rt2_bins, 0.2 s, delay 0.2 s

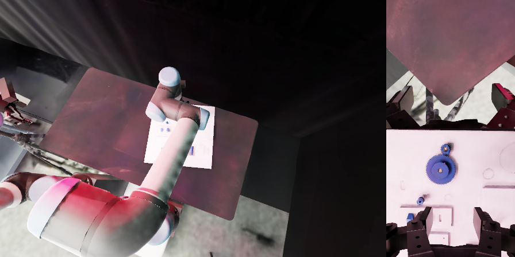R 534 -147 167, -1 0 -100, 21 -98 0, 45. L 271 440 298, 0 0 -100, -67 -75 0, 85. Camera 216 -334 976, 29 9 -95, 30 -96 0

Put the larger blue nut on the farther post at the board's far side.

0 129 129 126 128 128 128 120 128 128 128 128 128 128 0
